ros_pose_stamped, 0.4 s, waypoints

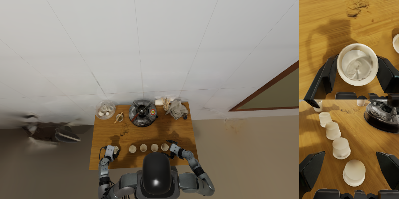R 193 -70 89, 37 82 -43, 91 -42 -2, 80. L 187 293 37, 65 -24 -72, -31 -95 3, 55. Camera 63 34 1166, 42 0 -91, -1 -100 -1
right_pose: {position: {x: 0.1933, y: -0.0703, z: 0.0893}, orientation: {x: -0.717, y: -0.450, z: -0.444, w: 0.292}}
right_gripper: {position: 0.0805}
left_pose: {position: {x: 0.1874, y: 0.2925, z: 0.0365}, orientation: {x: 0.917, y: -0.139, z: 0.367, w: 0.073}}
left_gripper: {position: 0.0550}

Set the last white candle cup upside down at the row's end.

right_pose: {position: {x: 0.1928, y: -0.0603, z: 0.1158}, orientation: {x: -0.650, y: -0.420, z: -0.523, w: 0.357}}
right_gripper: {position: 0.0818}
left_pose: {position: {x: 0.1921, y: 0.2562, z: 0.0823}, orientation: {x: 0.911, y: -0.078, z: 0.344, w: 0.215}}
left_gripper: {position: 0.0273}
